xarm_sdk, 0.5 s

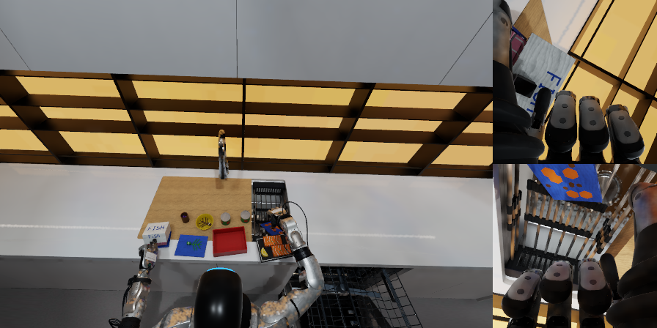R 391 -183 117, -4 16 -99, -98 -17 1, 51, tips -10 -63 143, -9 -130 145, 3 -82 91, 19 -84 92, 32 -91 84. L 256 378 80, 47 64 -61, 88 -31 36, 65, tips -9 63 141, -9 144 141, 6 89 85, 19 95 84, 32 100 78. Camera -66 -42 963, 71 -1 -71, 1 -100 3
right.set_servo_cartesian([391.3, -182.8, 116.5, 179.3, 9.8, -80.2])
right.set_gripper_position(547)
right.move_thumb(-9.8, -63.3, 143.4)
right.move_index(-9.2, -129.5, 145.1)
right.move_middle(3.4, -82.5, 91.3)
right.move_ring(18.7, -84.1, 91.8)
right.move_little(31.9, -91.1, 84.5)
left.set_servo_cartesian([255.6, 378.3, 80.3, 149.4, -44.7, 93.5])
left.set_gripper_position(672)
left.move_thumb(-9.3, 62.6, 140.7)
left.move_index(-9.2, 143.8, 141.3)
left.move_middle(5.9, 88.8, 85.3)
left.move_ring(18.9, 95.1, 84.5)
left.move_little(32.4, 100.1, 78.4)

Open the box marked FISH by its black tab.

right.set_servo_cartesian([391.6, -182.8, 116.7, 179.3, 9.8, -80.3])
right.set_gripper_position(574)
right.move_thumb(-9.7, -63.5, 143.4)
right.move_index(-9.1, -129.3, 145.1)
right.move_little(31.9, -91.1, 84.6)
left.set_servo_cartesian([252.6, 378.4, 73.3, 150.5, -44.6, 92.8])
left.set_gripper_position(703)
left.move_thumb(-9.2, 63.0, 140.7)
left.move_index(-9.0, 143.3, 141.4)
left.move_ring(18.9, 95.1, 84.4)
